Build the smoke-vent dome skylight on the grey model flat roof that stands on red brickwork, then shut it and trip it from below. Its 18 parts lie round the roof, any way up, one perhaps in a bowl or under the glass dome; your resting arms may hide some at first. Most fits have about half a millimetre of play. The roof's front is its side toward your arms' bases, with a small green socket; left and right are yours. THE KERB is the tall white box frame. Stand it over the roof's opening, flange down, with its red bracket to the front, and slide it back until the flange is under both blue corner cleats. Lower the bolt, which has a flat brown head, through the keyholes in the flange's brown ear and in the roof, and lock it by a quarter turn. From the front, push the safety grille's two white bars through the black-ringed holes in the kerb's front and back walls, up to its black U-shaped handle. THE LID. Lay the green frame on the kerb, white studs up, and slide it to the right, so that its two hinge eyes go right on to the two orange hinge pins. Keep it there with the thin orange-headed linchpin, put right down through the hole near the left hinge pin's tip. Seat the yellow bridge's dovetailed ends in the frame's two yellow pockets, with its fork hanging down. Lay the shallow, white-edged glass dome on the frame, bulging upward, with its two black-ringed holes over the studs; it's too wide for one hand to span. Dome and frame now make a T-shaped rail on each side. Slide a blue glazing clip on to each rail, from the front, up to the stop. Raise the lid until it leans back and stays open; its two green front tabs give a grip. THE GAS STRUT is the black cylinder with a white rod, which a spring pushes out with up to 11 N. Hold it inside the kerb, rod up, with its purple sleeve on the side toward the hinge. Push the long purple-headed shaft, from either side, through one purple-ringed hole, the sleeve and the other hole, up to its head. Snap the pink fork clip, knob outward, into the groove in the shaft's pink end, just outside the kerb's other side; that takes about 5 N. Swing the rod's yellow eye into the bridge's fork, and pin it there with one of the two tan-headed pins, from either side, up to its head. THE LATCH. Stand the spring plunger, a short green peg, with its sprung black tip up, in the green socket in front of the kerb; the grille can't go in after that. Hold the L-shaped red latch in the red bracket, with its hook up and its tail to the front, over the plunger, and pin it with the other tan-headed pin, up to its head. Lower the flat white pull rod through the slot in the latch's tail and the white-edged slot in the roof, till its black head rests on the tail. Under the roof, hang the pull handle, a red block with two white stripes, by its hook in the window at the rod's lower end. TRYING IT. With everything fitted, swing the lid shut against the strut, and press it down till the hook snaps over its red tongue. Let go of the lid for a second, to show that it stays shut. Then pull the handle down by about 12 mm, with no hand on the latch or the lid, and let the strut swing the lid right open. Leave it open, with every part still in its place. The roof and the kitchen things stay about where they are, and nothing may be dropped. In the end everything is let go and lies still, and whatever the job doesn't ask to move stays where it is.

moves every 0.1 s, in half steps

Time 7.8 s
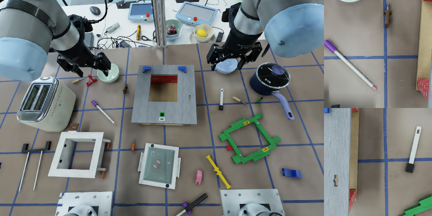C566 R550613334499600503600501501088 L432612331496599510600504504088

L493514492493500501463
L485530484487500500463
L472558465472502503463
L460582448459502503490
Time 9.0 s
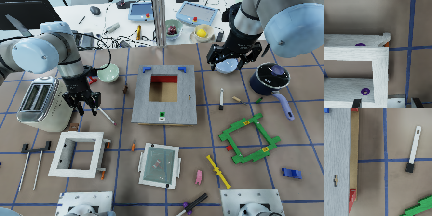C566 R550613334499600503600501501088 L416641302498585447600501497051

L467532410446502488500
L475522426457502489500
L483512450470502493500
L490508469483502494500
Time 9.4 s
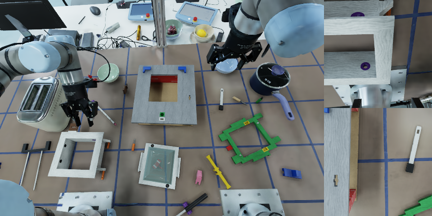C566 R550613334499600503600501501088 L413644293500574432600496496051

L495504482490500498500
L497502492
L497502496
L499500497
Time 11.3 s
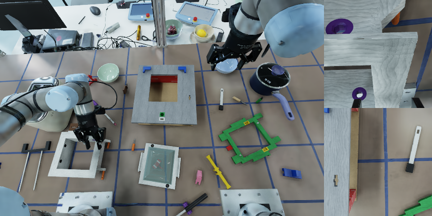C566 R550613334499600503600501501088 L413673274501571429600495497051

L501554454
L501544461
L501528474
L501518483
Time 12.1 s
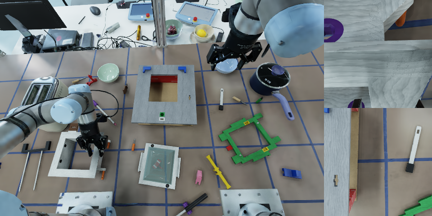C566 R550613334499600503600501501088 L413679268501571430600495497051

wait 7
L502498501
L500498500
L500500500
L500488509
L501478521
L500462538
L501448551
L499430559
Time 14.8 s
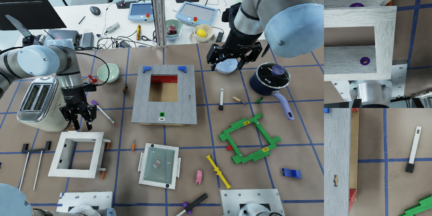C566 R550613334499600503600501501088 L412645290501572430600495497051

L503496504
hold
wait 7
L498482504
L497466505
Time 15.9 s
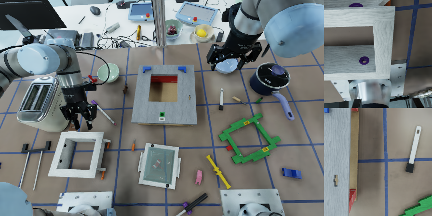C566 R550613334499600503600501501088 L412644290501571430600495497051

L498434523502502501500
L498408539506502501500
L499408574512504503500
L501416606518504504500
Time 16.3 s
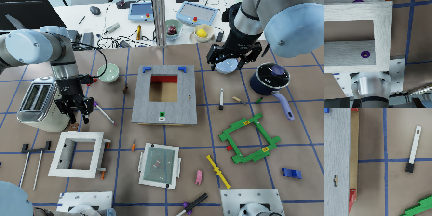C566 R550613334499600503600501501088 L412636293501572431600495496051

L502468624522504506500
L504518634524504505500
L504572623522504506500
L505612608520504505500
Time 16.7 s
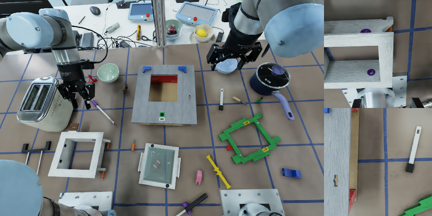C566 R550613334499600503600501501088 L412634308498578438600498494051

L505640584516502503500
L505658564513502501500
L505664522508502502500
L504666486506502501500
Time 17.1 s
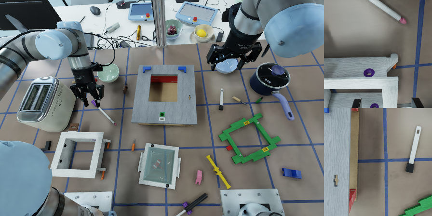C566 R550613334499600503600501501088 L413650318497582443600499493051

L505644443
L505622409
L503592393
L502568391
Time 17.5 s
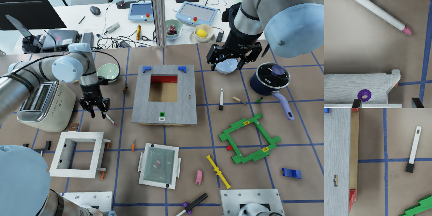C566 R550613334499600503600501501088 L414669309496583444600500492051

L499560402
L499558418
L496552437
L496548452
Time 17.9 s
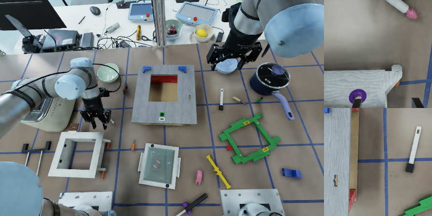C566 R550613334499600503600501501088 L414676299496583444600500492051

L496532470
L498520481
L498510490
L498504495
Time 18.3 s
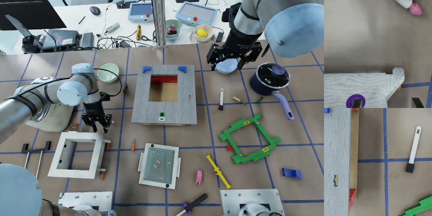C566 R550613334499600503600501501088 L414679296496583444600500492051

L497502496
hold
hold
hold
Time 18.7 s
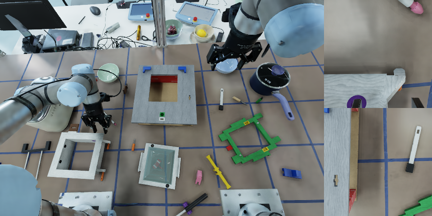C566 R550613334499600503600501501088 L413679296496583444600500492051

hold
hold
hold
L502498501
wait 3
L502488510
L502476519
L504456530
L504440539
L504418544
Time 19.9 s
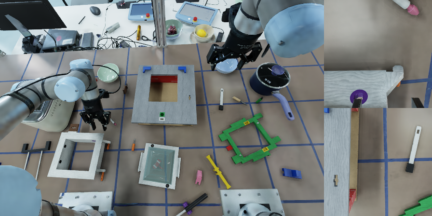C566 R550613334499600503600501501088 L414674299496583445600500492051

L503404546
L503386546
L503372546
L503370541
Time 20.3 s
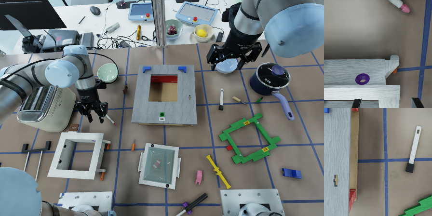C566 R550613334499600503600501501088 L414661305496583444600500492051

L503374537
L504388530
L503402526
L501420521
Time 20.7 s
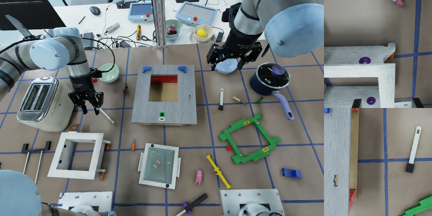C566 R550613334499600503600501501088 L414647309496583444600500492051

L501436516
L501458512
L501476507
L500488504
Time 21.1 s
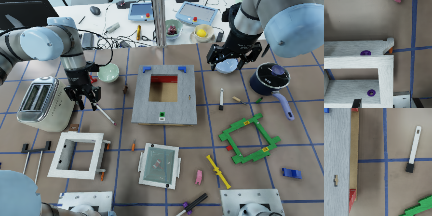C566 R550613334499600503600501501088 L414641310496583445600500492051

L501496503
hold
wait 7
L497514488
L495526478498500499500
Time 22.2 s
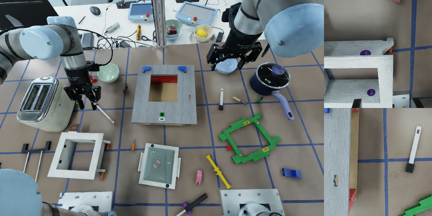C566 R550613334499600503600501501088 L415641311496583444600500492050

L493552453494498499500
L489572433489498499500
L489592411486498498500
L488606393484498497500
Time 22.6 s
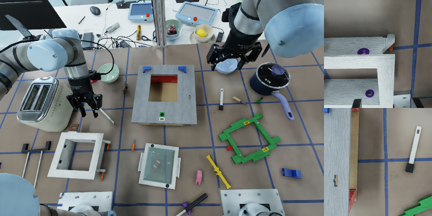C566 R550613334499600503600501501088 L414649303497581441600499493050

L489610380482498496500
L492612370482498496500
L495606368482498496500
L496602366482498496500
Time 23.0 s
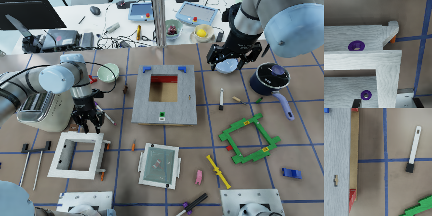C566 R550613334499600503600501501088 L413663289499576435600497494050

L500588377484498497500
L499578387486498498500
L501568403490500498500
L501562417
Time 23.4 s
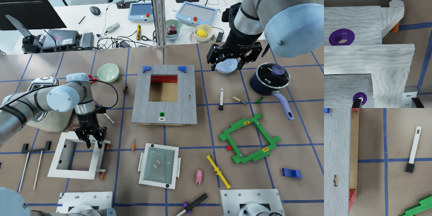C566 R550613334499600503600501501088 L413672276500572431600495495050

L500552434
L498544446
L499530464
L497518479
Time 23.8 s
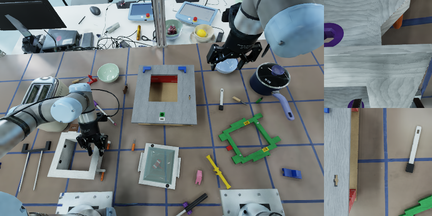C566 R550613334499600503600501501088 L413679268500571430600495495050

L499510488
L498504495
hold
hold
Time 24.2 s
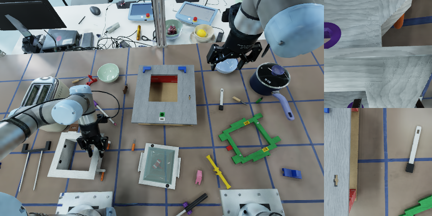C566 R550613334499600503600501501088 L413680267500571430600495495050

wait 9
L499490511
L501478522
L500460538
L501448551
L501428560
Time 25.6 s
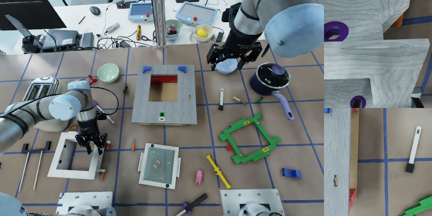C566 R550613334499600503600501501088 L413675271500571430600495495050

L499414564
L499396568
L498382570
L497380567
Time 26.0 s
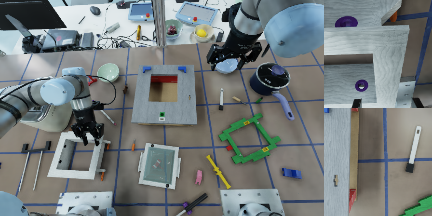C566 R550613334499600503600501501088 L412664279500571430600495495050

L498382561
L498396552
L499408546
L499426535
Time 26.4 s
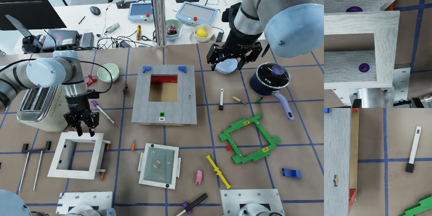C566 R550613334499600503600501501088 L412651285500571430600495495050

L500442529
L501462521
L501478512
L501488507
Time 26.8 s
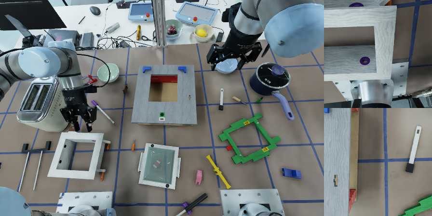C566 R550613334499600503600501501088 L412645288500571430600495495050

L503494504
L501498503
hold
hold
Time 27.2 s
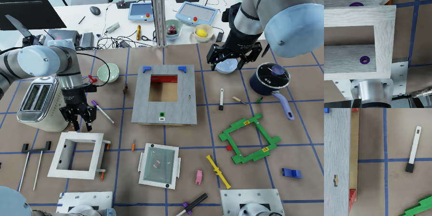C566 R550613334499600503600501501088 L412645288500571430600495495050

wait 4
L502514492
L500526485
L501554470
L502576459
L501598445
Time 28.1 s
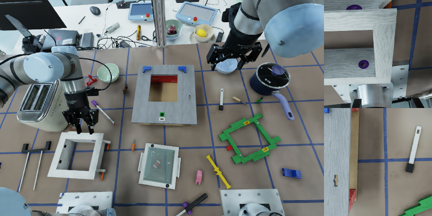C566 R550613334499600503600501501088 L412650286500571430600495495050

L502616435
L502620430
L501618428
L501606432
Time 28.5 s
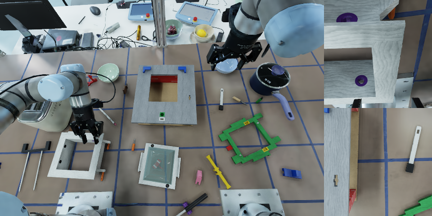C566 R550613334499600503600501501088 L413664278500571430600495495050

L500594438
L500580443
L499568445
L499554451
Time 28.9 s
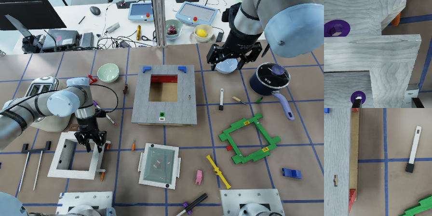C566 R550613334499600503600501501088 L413675271500571430600495495050

L500544458
L498530471
L498518481
L498510490
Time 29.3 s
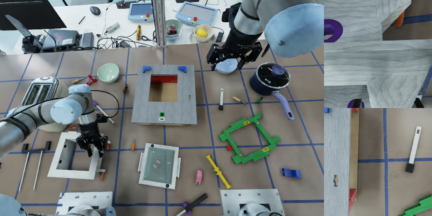C566 R550613334499600503600501501088 L413679267500571430600495495050

L498504495
hold
hold
hold
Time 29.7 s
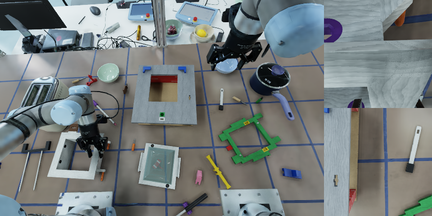C566 R550613334499600503600501501088 L413679266500571430600495495050

hold
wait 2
L499498502500498500460
L501498503500498500460
L501500503500498500460
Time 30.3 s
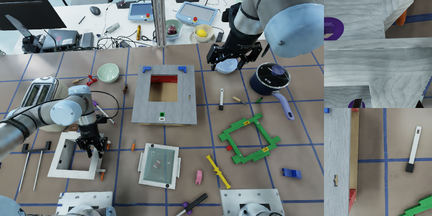C566 R550613334499600503600501501088 L413679266500571430600495495050

L502500501500500500460
L500500500501500503465
L500500500499500502467
L500500500500500500467
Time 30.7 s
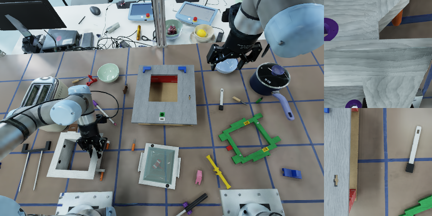C566 R550613334499600503600501501088 L413679267501571430600495496033

L500500500500500500467
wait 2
L500482500
L500462500
L500438500
L500420500
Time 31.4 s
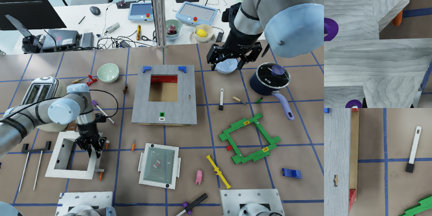C566 R550613334499600503600501501088 L413675267501571430600495496033

L500422500
L500428500
L500448500
L500466500
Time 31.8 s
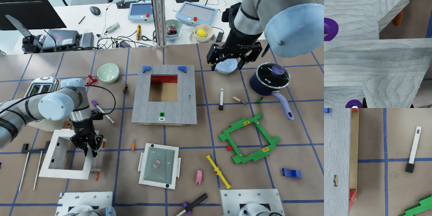C566 R550613334499600503600501501088 L413667267501571430600495496033

L500482500
L500490500
L500496500
hold
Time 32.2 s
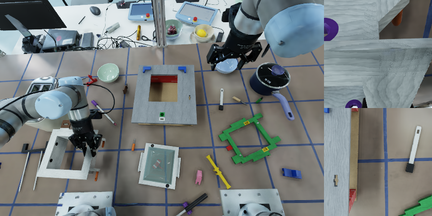C566 R550613334499600503600501501088 L413665267501571430600495496033

hold
hold
hold
R505512489492500503460 L503486504503502499490
R510524478484500506460 L506470507504504500490
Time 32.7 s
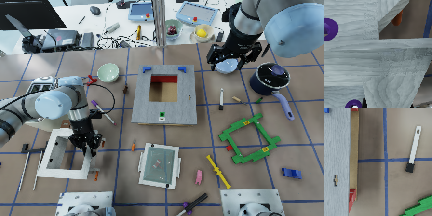C566 R550614333499600503600501501088 L413665267500571430600495495033

R517546453466502515460 L519440526512508497490
R526562430452502522490 L531414543522514495490
R529572399432508537460 L554388569536524488490
R530574375418512548469 L571368588547532484490
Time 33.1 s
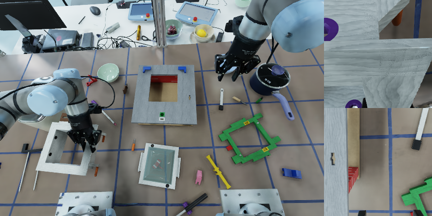C566 R553621326490598484600510499048 L416656272498577436599493490033

R525554362409520563481 L596358606558542479490
R516532355405526572481 L613352619566548476490
R507494371405536581493 L632356623572554474490
R501464388407544587500 L645358625574560473490
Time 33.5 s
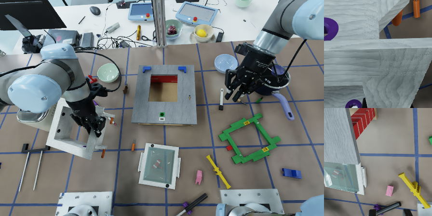C566 R555626308462578451592533481028 L428639285497591459594490469033

R500434420413552587500 L661364619575562471490
R501410450419560588500 L672368613575566471490
R508396484428564583500 L685372601575568471490
R515390509436566576500 L691376591576570469490
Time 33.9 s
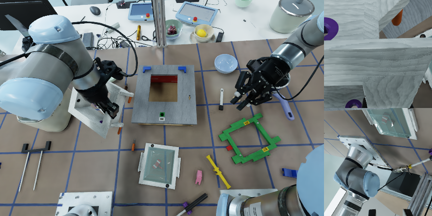C566 R555617300427539443568550447029 L448624300501599489581493442033

R524396529445564567500 L702380574576572469490
R531404543451560559500 L710384560577574467490
R535418547459552549500 L717392537579576468490
R536430550465546541500 L721400519579576468490
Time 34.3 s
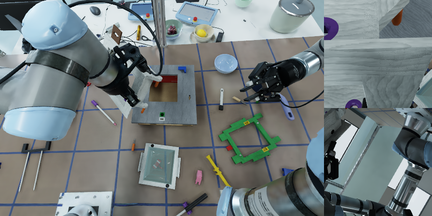C566 R558606303410510457542551425029 L469612307513598516563504422033

R533446544472538531500 L715420494578574470490
R529456538477530525500 L707436477575572471490
R521472525486520516500 L686454461568566472490
R514482518491512509500 L665468449563560474490
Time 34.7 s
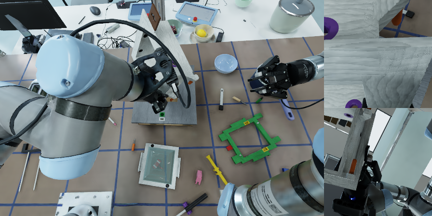C566 R562599309404493471523546414029 L497603307536584540536527411033

R509492509495508506500 L634488445552550478490
R505496504 L607504446543540483490
R503498504 L576520456532530488490
L551528466522520490490
